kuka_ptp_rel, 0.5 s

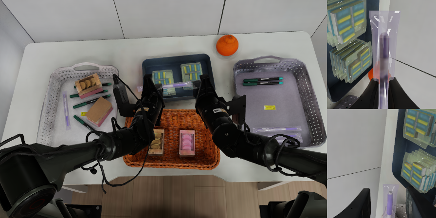R joints 54 87 -43 83 -34 29, 336 -74 217, 84 20 -50, -49 -10 -87, 31. L joints -51 98 -48 -75 -36 -49, 361 46 187, 84 -20 -50, 52 8 85, 8. Camera -2 1 864, 40 4 -92, -3 -100 -6

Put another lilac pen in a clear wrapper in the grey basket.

R: PTP_REL {A1 0.24, A2 0.21, A3 -0.41, A4 0.44, A5 -0.32, A6 -0.30}
R: GRIP(32.2)
L: PTP_REL {A1 -2.05, A2 2.50, A3 -2.96, A4 -1.76, A5 -2.86, A6 -0.40}
L: GRIP(0.0)
